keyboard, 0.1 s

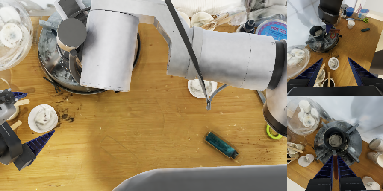R -102 773 240, -26 92 29, 83 6 55, 15. L -200 747 113, 59 67 46, 61 0 -79, 88. Camera 880, 0 98 20, 100 0 0

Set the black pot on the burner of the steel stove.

R> f2 x15
